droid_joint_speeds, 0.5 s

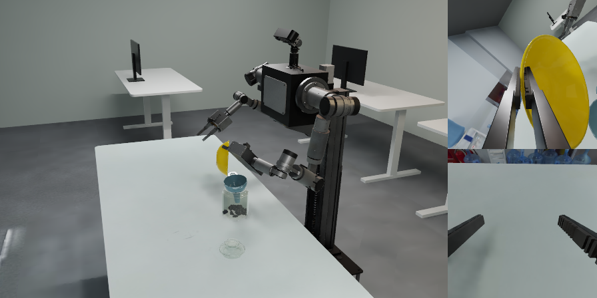R joints 64 -70 -68 -139 29 64 2, 316 -398 187, 80 1 -60, 0 -100 -1, 92. L joints -94 -98 70 -122 -85 94 102, 393 179 324, 31 -95 4, -67 -25 -70, 5. Camera 953 1673 902, -33 -88 -34, -94 35 0

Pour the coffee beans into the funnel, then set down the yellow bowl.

[0.00, 0.00, 0.00, 0.00, 0.00, 0.00, 0.00, 0.00, -0.04, -0.01, 0.02, 0.00, 0.03, -0.01, -0.03, 1.00]
